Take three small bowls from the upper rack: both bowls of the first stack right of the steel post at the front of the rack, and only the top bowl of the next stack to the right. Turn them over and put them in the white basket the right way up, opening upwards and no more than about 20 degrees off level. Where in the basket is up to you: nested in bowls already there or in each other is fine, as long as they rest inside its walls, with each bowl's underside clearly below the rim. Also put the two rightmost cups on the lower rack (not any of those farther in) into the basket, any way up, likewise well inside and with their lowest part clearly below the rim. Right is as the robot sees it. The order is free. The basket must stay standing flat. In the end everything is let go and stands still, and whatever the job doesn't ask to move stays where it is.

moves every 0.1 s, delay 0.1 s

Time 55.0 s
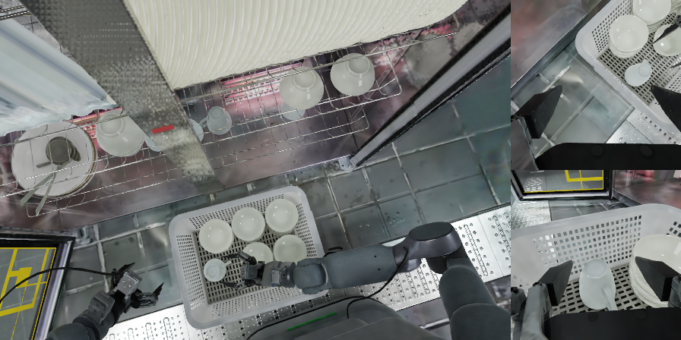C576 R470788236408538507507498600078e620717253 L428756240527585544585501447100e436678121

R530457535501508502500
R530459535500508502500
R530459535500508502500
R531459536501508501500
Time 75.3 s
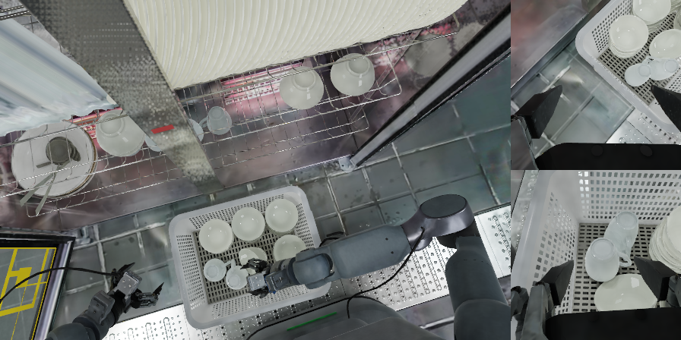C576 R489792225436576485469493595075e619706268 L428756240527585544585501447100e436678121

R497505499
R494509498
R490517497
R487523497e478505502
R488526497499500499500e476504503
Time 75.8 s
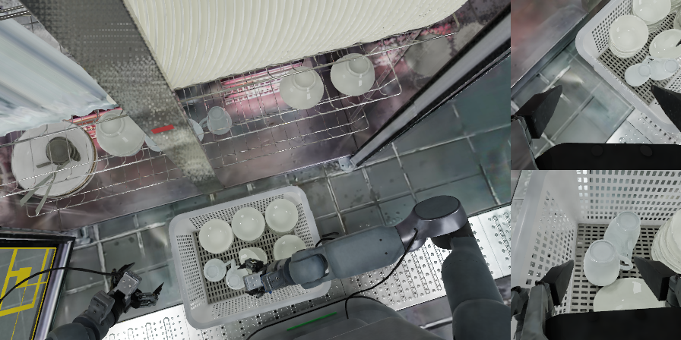C576 R486796224436575484469493595075e615707268 L428756240527585544585501447100e436678121

R489525500
R491520501
R493515498
R495511498
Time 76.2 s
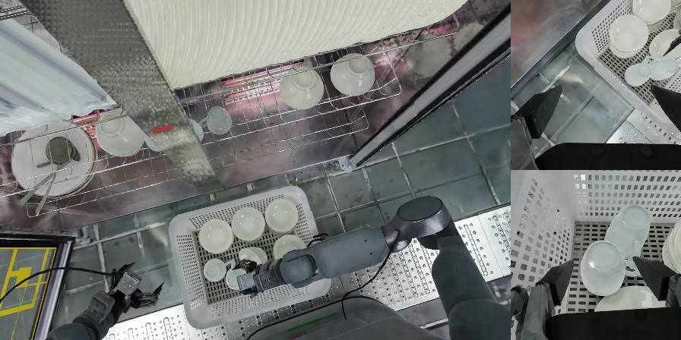C576 R482804224437576484469494595075e608709268 L428756240527585544585501447100e436678121

R496509498e489500502
R497507498e490498503
R497504501
R498502502501500500460
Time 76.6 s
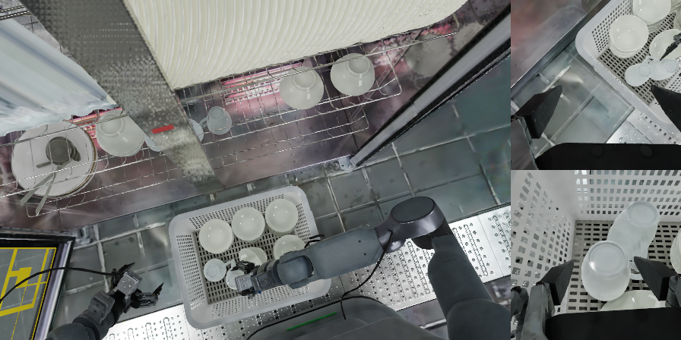C576 R480807223437576484468494595075e605710268 L428756240527585544585501447100e436678121

R499501501500501500460
R499500500500500500460
R500501500500500500460e496497504
R499501500500500500460
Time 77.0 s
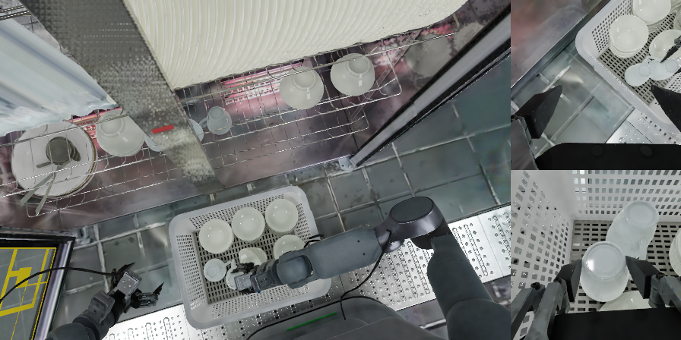C576 R480808223437576484469494595054e604710268 L428756240527585544585501447100e436678121

R500501500501500500460
R500499500500500501490
R500496499499500501490
R502493497497500504490
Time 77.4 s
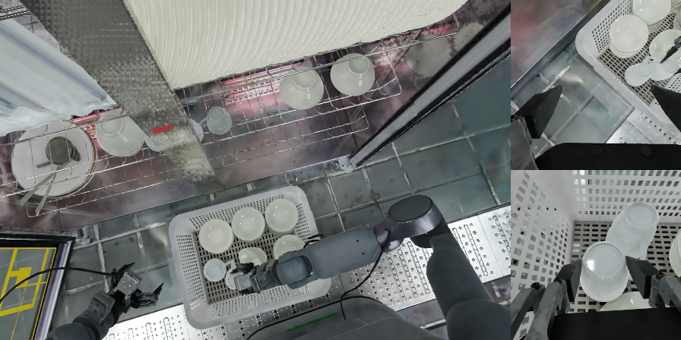C576 R480807223437576484469494595054e604709268 L428756240527585544585501447100e436678121

R502491494495500506490
R504497494495500506490
R503501492496500505490
R503503495497500502490
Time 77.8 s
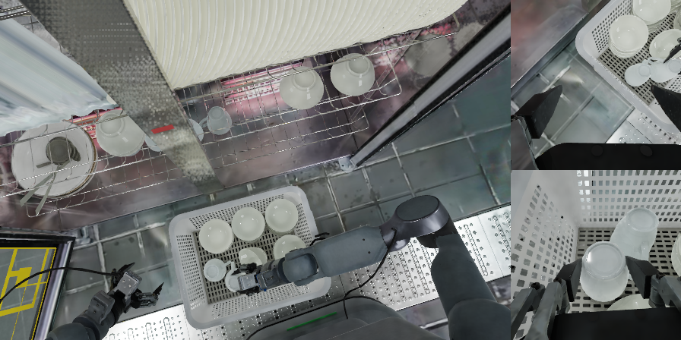C576 R480805221431570480469497595055e607709268 L428756240527585544585501447100e436678121

R502504498
R499505500
R499505499
R498503497
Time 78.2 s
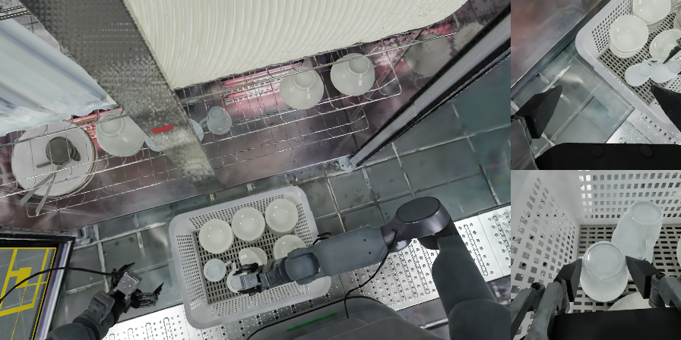C576 R482808221431569479469498595055e608709267 L428756240527585544585501447100e436678121

R498502497
R499502498
R500501498
R501501498
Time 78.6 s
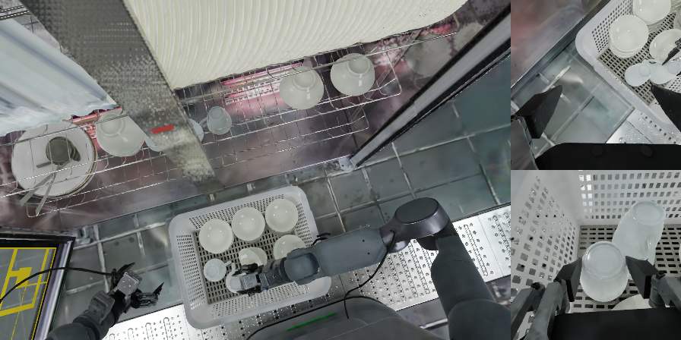C576 R481808221430569479469498595055e608710267 L428756240527585544585501447100e436678121

R501501498
R501501498
R501501498
hold
hold
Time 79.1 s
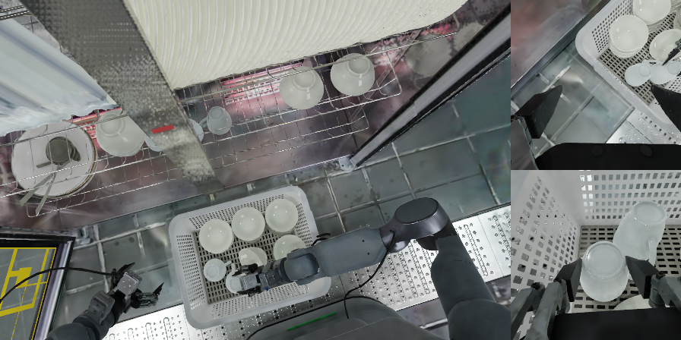C576 R481808221430568479469498595055e608710267 L428756240527585544585501447100e436678121

R501501500500500500520 L505502499500499500460
R501500500500500500520 L510503497500499499460
R501500500500500500518 L521507494500498498460
R499498501500501501506 L527510492501497497460
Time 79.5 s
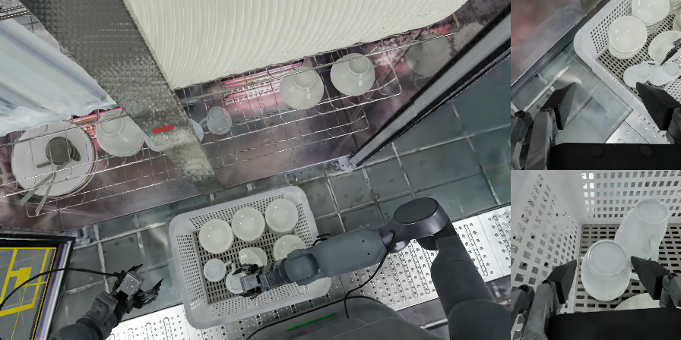C576 R481809220431569478469498595070e608710267 L430757239527585545586501448066e438679119

R500493502 L534512491501497496463
R503488501 L535513490501496496476e519503484
R507476504 L535512491501497496490e519501485
R509467506 L535512489500497496500
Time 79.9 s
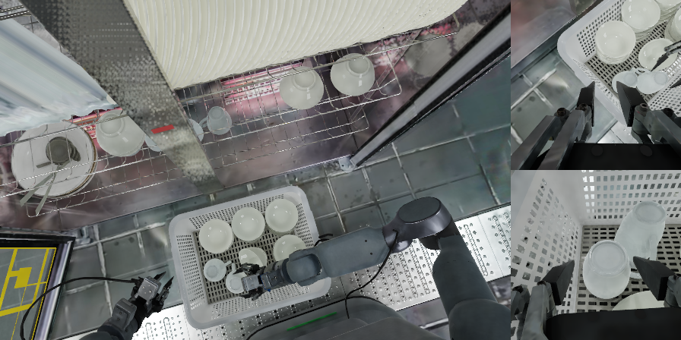C576 R483806220430569479469498595073e610709268 L442761236528583548588498453025e445682114

R505473505 L523507494500498497500
R507473503 L520506494501498498500
R513470505 L520507495501498498500
R514466509 L525509493501498497500e512497490
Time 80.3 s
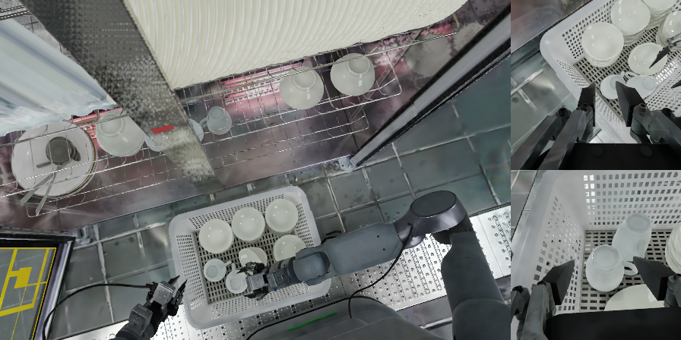C576 R487796222430569479469498595073e616704271 L451764234529582550590495456024e451683110

R513465508 L523507494501498497500e510495491
R516466508 L525508492500497497500
R517467508 L525508493500497497500
R520470510500499501528 L528509492501497497500
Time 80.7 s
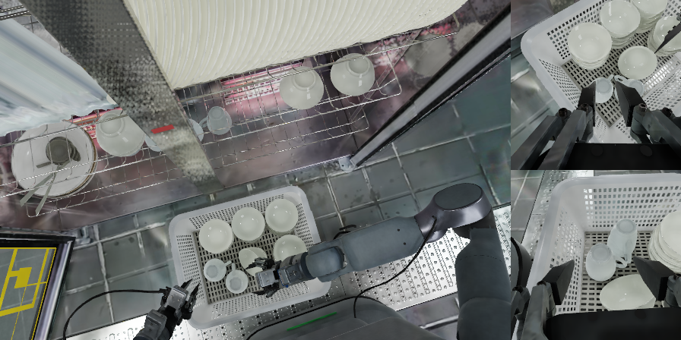C576 R494784226430569479470498595073e626696274 L460767232530580552591492459024e457683106

R522472513500499501528 L530510492501497496500
R516482511500500500520 L524507493501498497500e510496493
R516487511500500501506 L523507494501498497500e510495493
R522489514 L529510491501497497500
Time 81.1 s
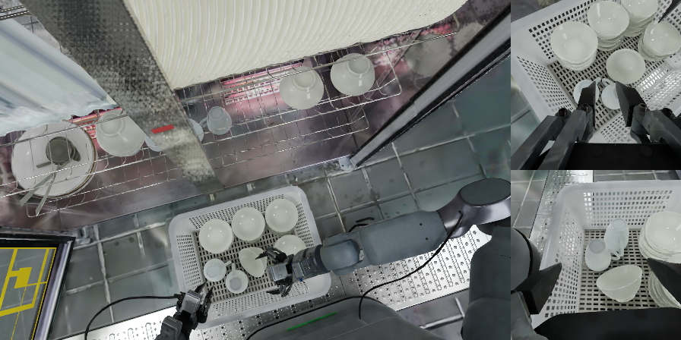C576 R502775230430568478469499595101e635688274 L469771229531578554592489463024e464683103

R528491521 L536512490501496496500
R527490519 L537512490501496495500
R527490519 L536511491501497495500
R527490519 L535511490501497496500
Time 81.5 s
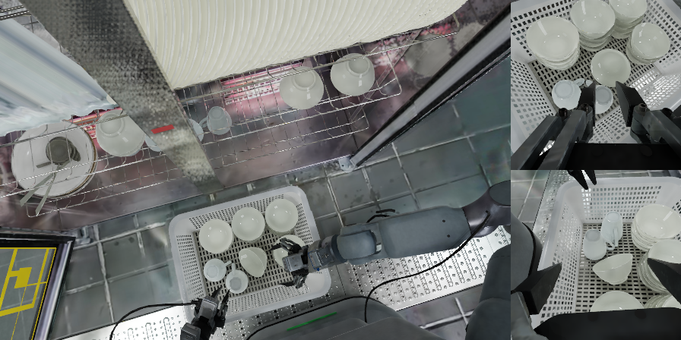C576 R513772237430568478469499595101e645679272 L482775226532576557593485467024e472682099

R527490519 L535511491501496496500
R527491520 L536512490501496495500
R527491520 L532513494501496496500
R527491520 L527516495500496496500
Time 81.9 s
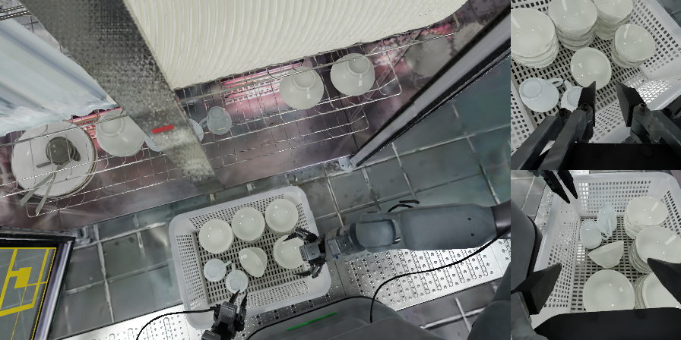C576 R524769244430568478469499595101e655671268 L495779223533573560594481471024e481682097

R528491520 L520518503500497497500
R528491520 L513520509500498498500
R528492521 L508518512501498498500
R528492521e518488480 L506517511501498498500
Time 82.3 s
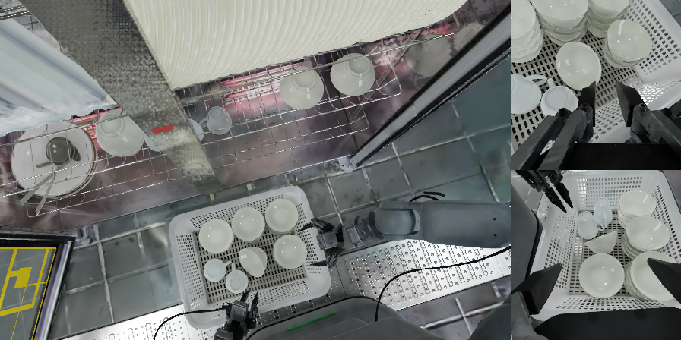C576 R535765251430568478469499595101e663663262 L502786224533571562594478475024e486687098

R526492521e516489481 L505515510501498498500
R523493518 L504512509501498498500
R515496512 L502508506
R510497510 L502507505500498499500
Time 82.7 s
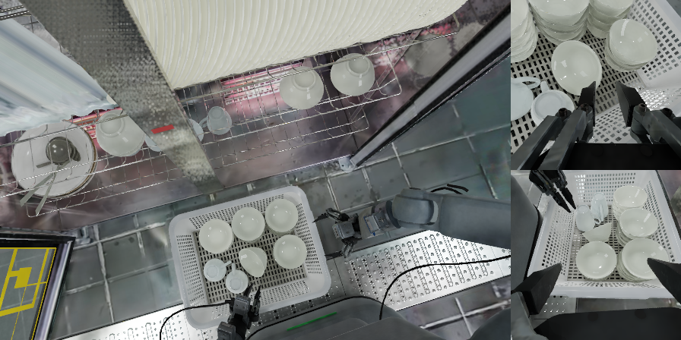C576 R545763258430568478469499595101e669659256 L504791227534570563594476476024e487692101

R508496508 L503508507501498498500
R506497507 L504509507501498498500
R502498504 L503509506500498498500
L503508506500497498500
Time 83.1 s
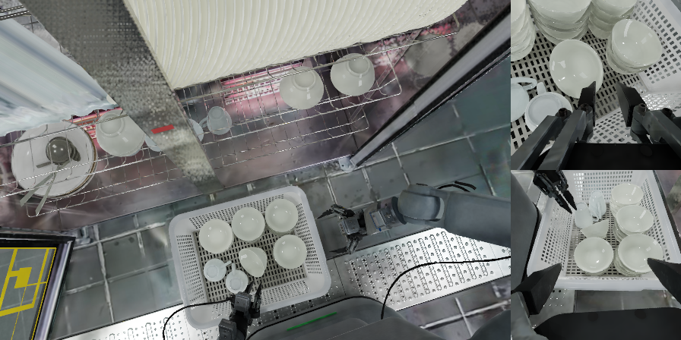C576 R548762260430568478469499595101e670657254 L505794230534569564594474478024e489695103

L502507506501498498500
L503505504
L502505504500499499500
L503504504500498499500
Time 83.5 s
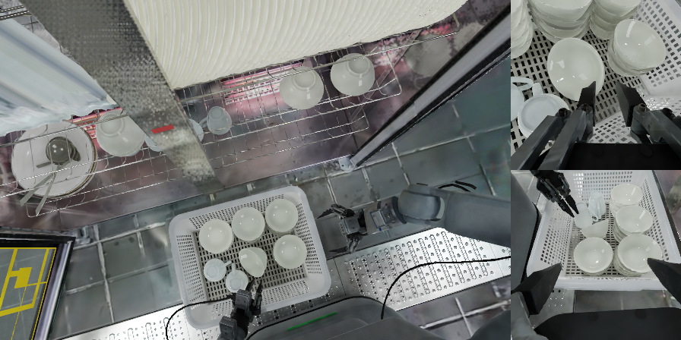C576 R548762260430568479469498595101e670657254 L505797231534568565594472480024e490697104

L502505504e496503503
L502504503501499499500e493502502
L501503503
L501503501
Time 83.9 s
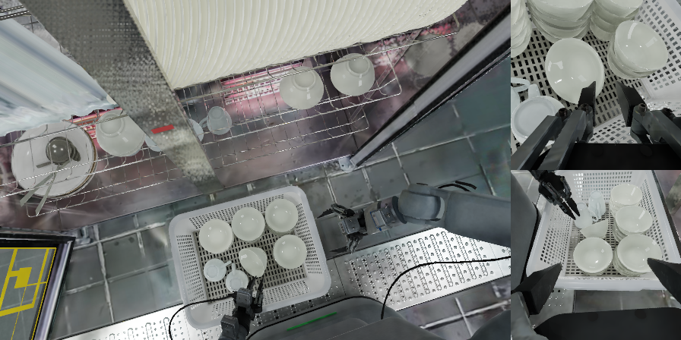C576 R548762260430568479469498595101e670657254 L506798233533567566594471482024e489698105

hold
hold
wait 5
L501504504
L503508507
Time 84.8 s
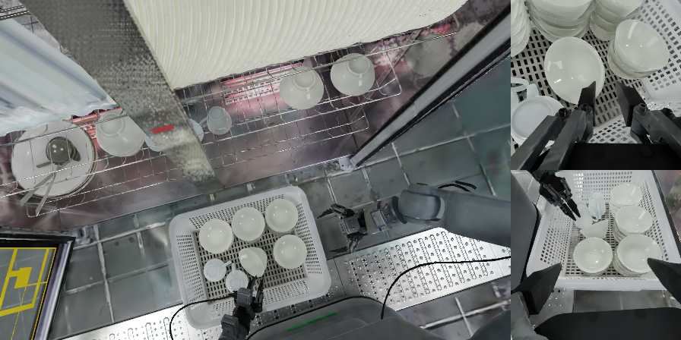C576 R548762260430568479469498595101e670657254 L506799233533567567594471482024e489699106

L506513511
L508517513500499501500
L507516513
L507512510e495511510
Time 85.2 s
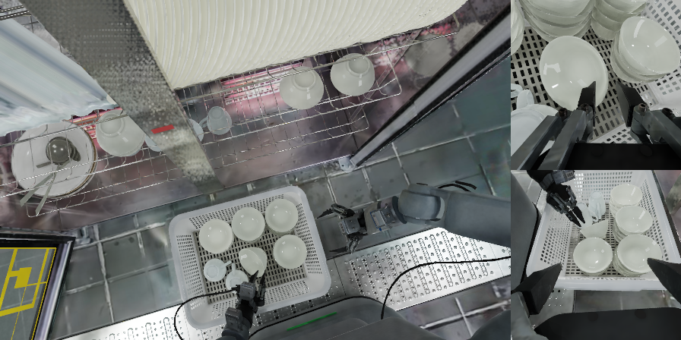C576 R548762260430568479469498595101e670657254 L508804237532567567594472482024e490704109

L504509508e492507508
L504507506
L502505504
L501503503
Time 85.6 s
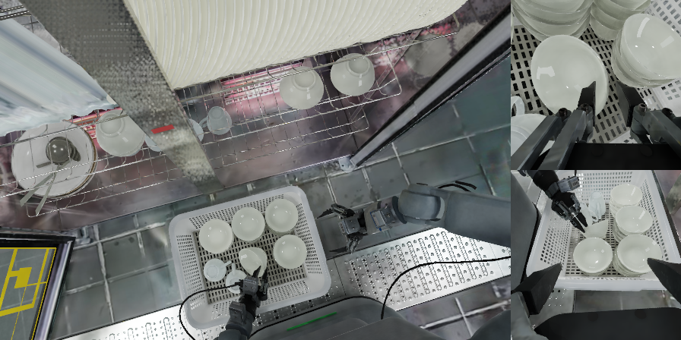C576 R548762260430568479469498595101e670657254 L510808241532567567594472482024e489707112

L501502501499500500476
L501500501500500500476e493500501
L501499501500500500485e491499500
hold
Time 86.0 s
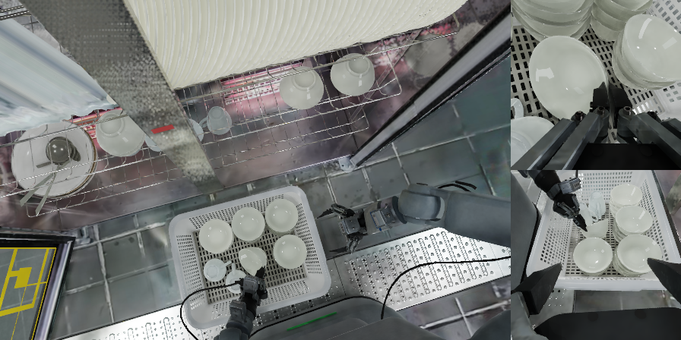C576 R548762260430568479469498595101e670657254 L510808241532567567595472483003e488708113

hold
L501500498
L500499498
hold
L501500498499501502497
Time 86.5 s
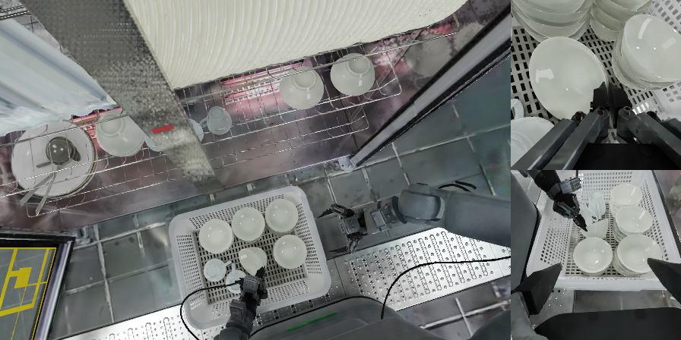C576 R548762260430568479469498595101e670657254 L510808242532567567595473482003e487707113

L501501498499503503497
L501502497498507507497e485499502
L501503497498510511498
L500502497497511513498
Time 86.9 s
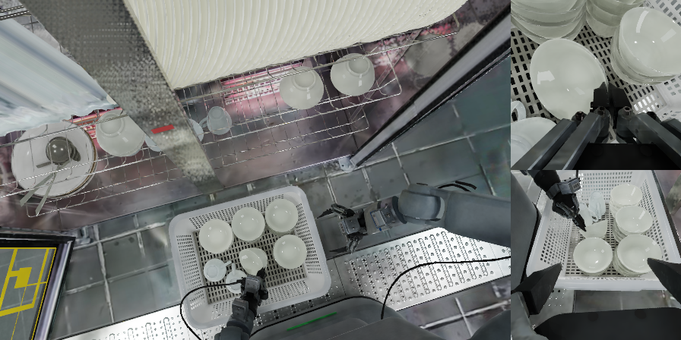C576 R548762260430568479469498595101e670657254 L511808241532570564595479476003e484707113

L500503497497511513498
L499503497497511513498
L499503497497511513498
L498504497497511514498
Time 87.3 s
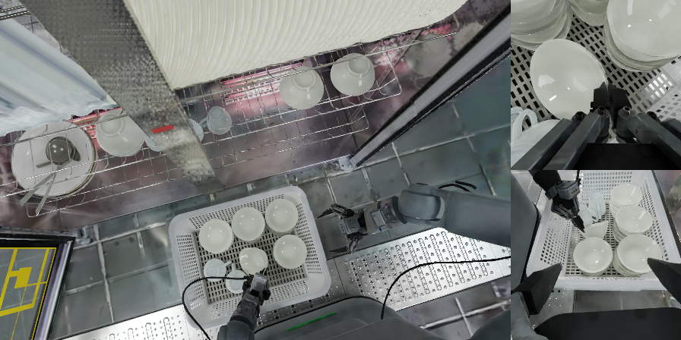C576 R548762260430568479469498595101e670657254 L512809239528578556592494462003e477708116

L497504497497511514498
L497504497497511513498
L496504497497512513498
L496505497497512514498
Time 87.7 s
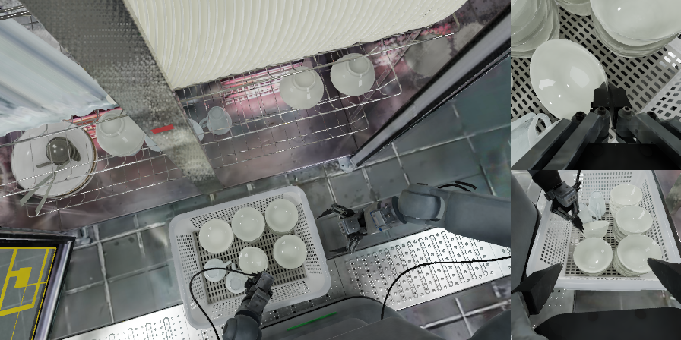C576 R548762260430568479469498595101e670657254 L511811237522585549585509447003e471709119

L496505497497511514498e493506511
L497505497497511513498e497507510
L497505497497511513498
L496505497497511513498
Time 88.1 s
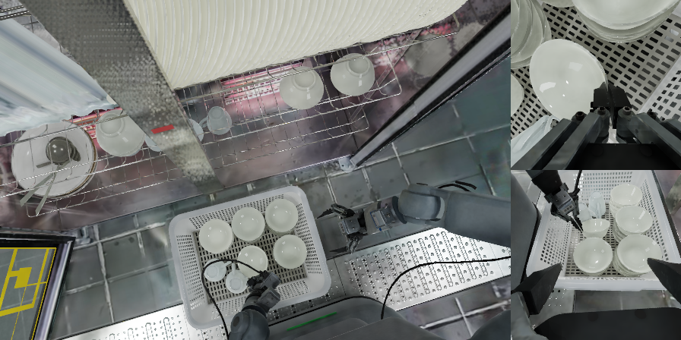C576 R548762260430568479469498595101e670657254 L510813236512590542572522434003e468712124

L495505497497512513498
L496505497497511513498
L498505498497510512498e528510498
L498504497497510511498
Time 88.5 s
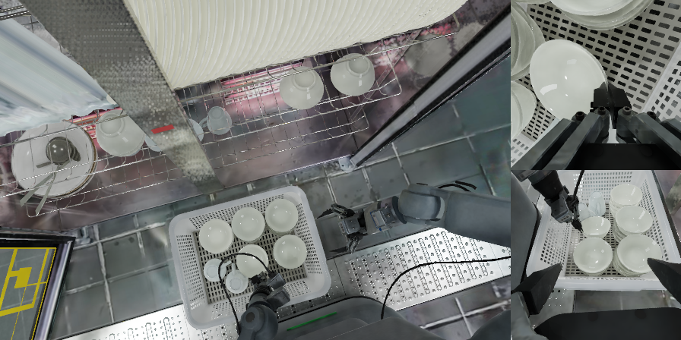C576 R548762260430568479469498595101e670657254 L508815235501593537554531422003e471715127

L497504497498510511498
L498504499498507509498e514505501
L500503500499505505498e518504498
hold
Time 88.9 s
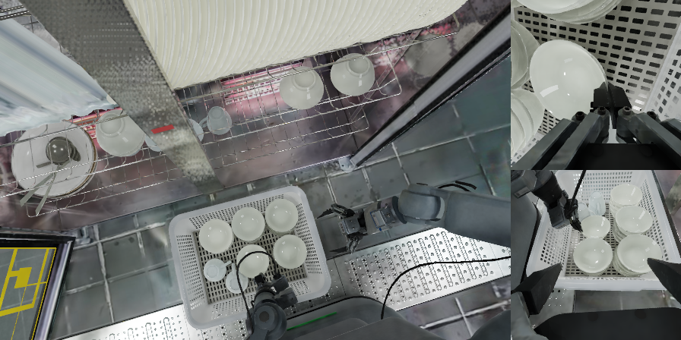C576 R548762260430568479469498595101e670657254 L507816234493593535539535415002e476717128

hold
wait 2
L501501500
L502502501
L503503502e524502496
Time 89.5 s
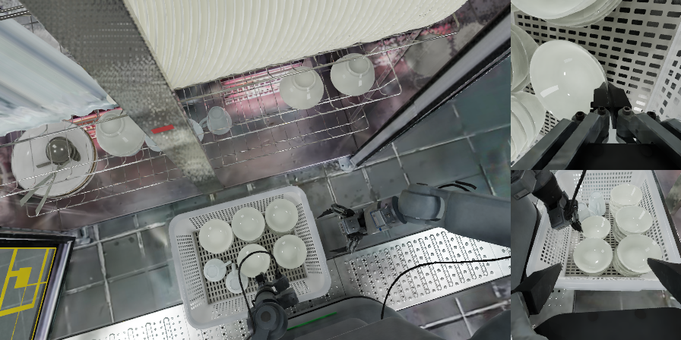C576 R548762260430568479469498595101e670657254 L507816234493593535538535414002e479717127

L504503502e530502494
L503503499
L502503498
L501503498499500500518e521499495
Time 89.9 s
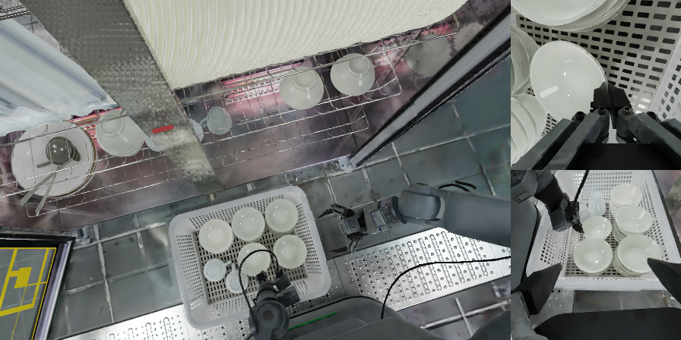C576 R548762260430568479469498595101e670657254 L508817235492593536538536415002e486718125

L501503498499500500518e526499494
L501502497499499500515
hold
L500494501
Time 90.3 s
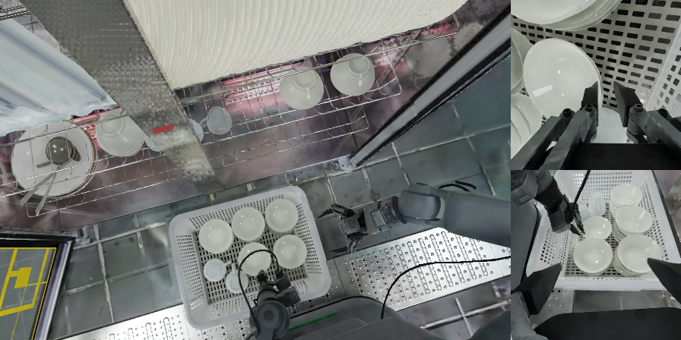C576 R548762260430568479469498595101e670657254 L508818234492594534538534414019e492718124

L500489500e515495492
L500476496501500499500e514491486
L500466492500499497500
L493454494500498494500
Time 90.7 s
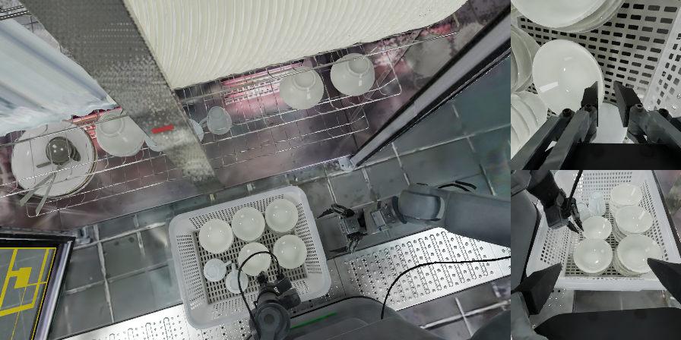C576 R548762260430568479469498595101e670657254 L509812233493594534538534414019e493716121

L488446498500497492500
L482444501500497491540e501490488
L479446502501497490540e502492491
L471458502501496490540
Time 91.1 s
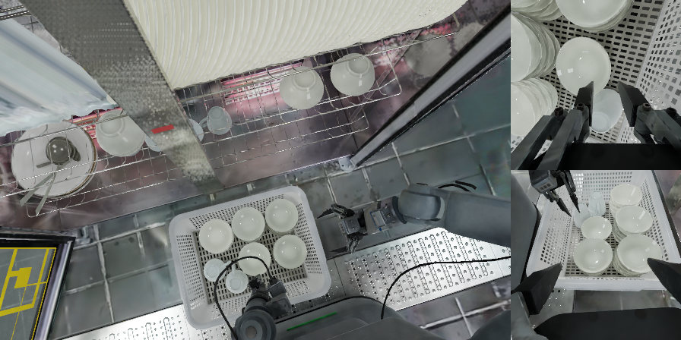C576 R548762260430568479469498595101e670657254 L506793231505595532545527415039e489712117

L466468502500496491540
L461478502499496492540
L459482504500496492528
L457485503500496493513e474499505
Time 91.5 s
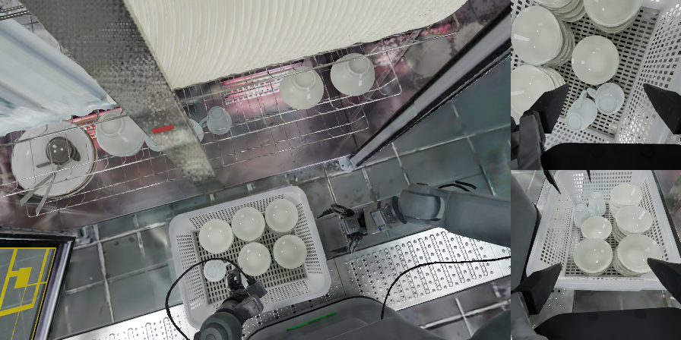C576 R548762260430568479469498595101e670657254 L496780232520593532553518417092e484711117

L457486501499496493500e466495505
L459487500498497493500
L463489501499497493500
L471493501500497496500e475490501
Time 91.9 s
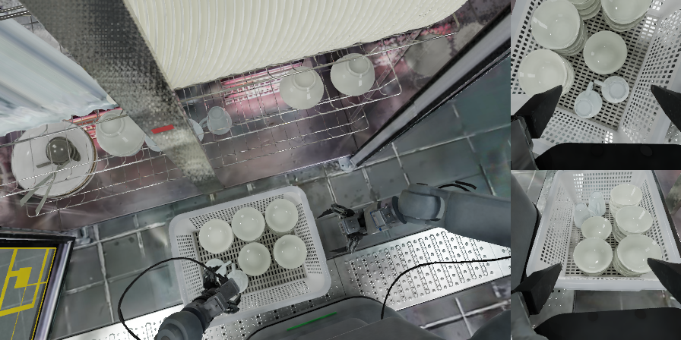C576 R548762260430568479469498595101e670657254 L483773233531590532557509419100e473710119

L476496499499497497500e470484497
L480498496498499497500
L482498497499498497500
L485497499e482486497
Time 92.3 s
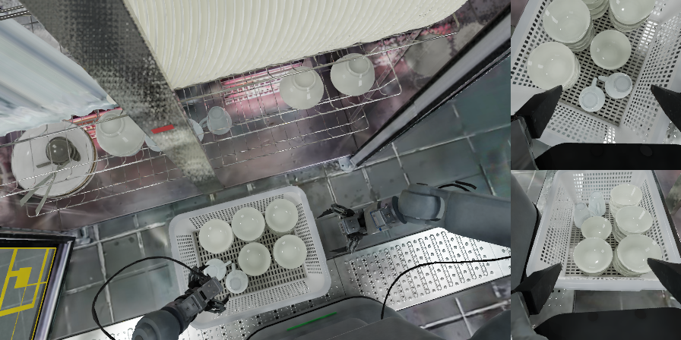C576 R548762260430568479469498595101e670657254 L476771233536587532560504420100e463706120

L488498499500499499500e477481495
L490501495
L492502496499499499500
L492500497e487487497
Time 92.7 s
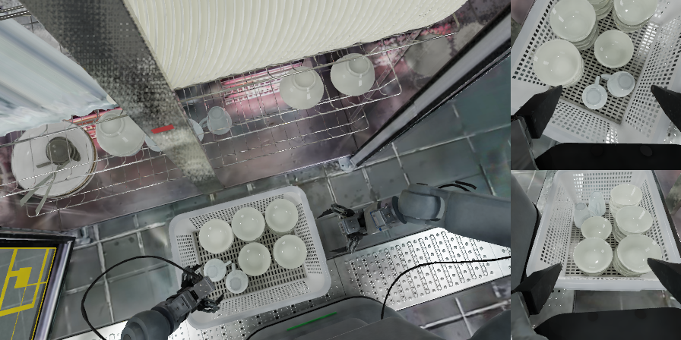C576 R548762260430568479469498595101e670657254 L473769234538587532561503421100e456701120

L491500498500499499500e483483497
L491501495
L493502496499500499500
L495501498e495494498
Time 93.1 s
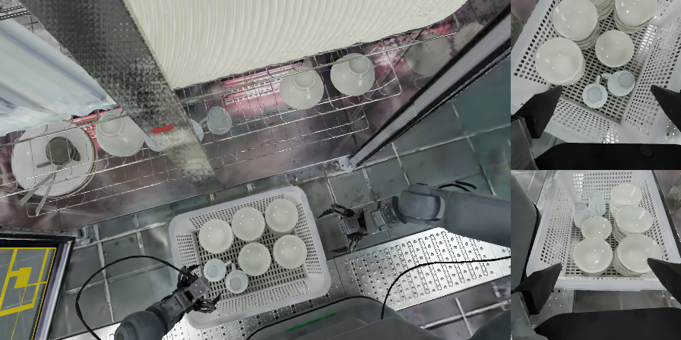C576 R548762260430568479469498595101e670657254 L471768234540586532562501421100e451697120

L496501499e497494498
L498502497
L499503497
L499502498
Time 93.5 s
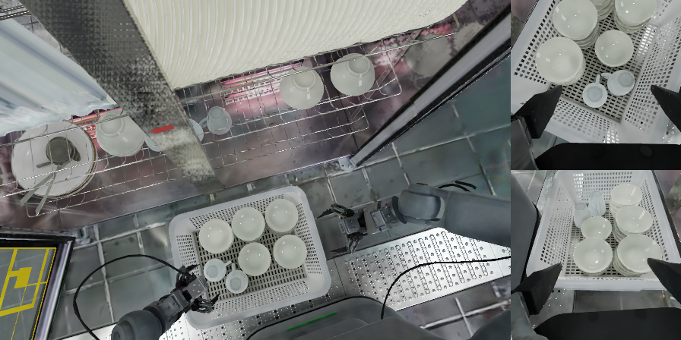C576 R548762260430568479469498595101e670657254 L470768234540586532562500421100e449695120

hold
hold
hold
hold
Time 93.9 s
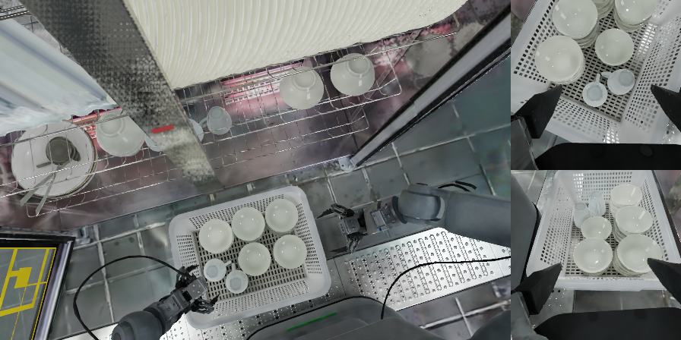C576 R548762260430568479469498595101e670657254 L469768233540586532562501421100e450695120

hold
hold
hold
hold
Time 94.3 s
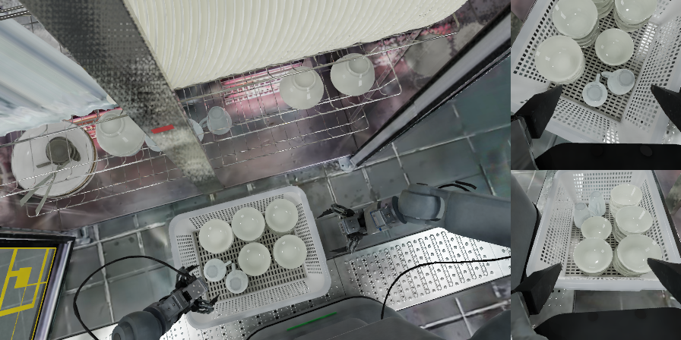C576 R548762260430568479469498595101e670657254 L469768233540586532562501421100e450695120

hold
hold
hold
hold
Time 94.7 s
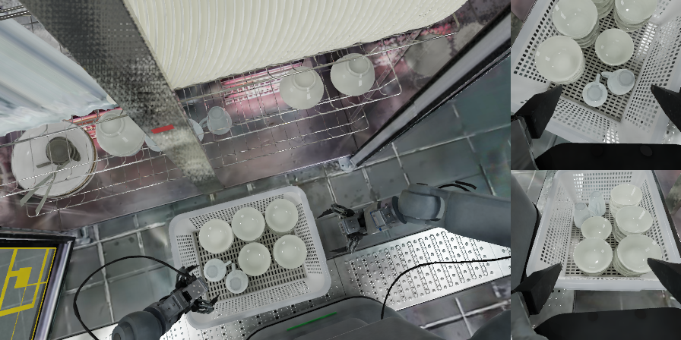C576 R548762260430568479469498595101e670657254 L469768233540586532562501421100e450695120

hold
hold
hold
hold
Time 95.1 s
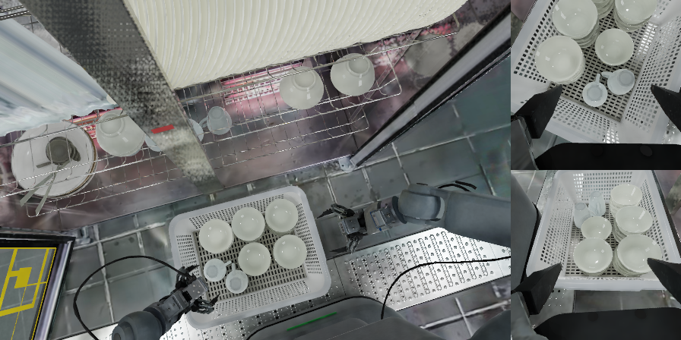C576 R548762260430568479469498595101e670657254 L469768233540586532562501421100e450695120

done
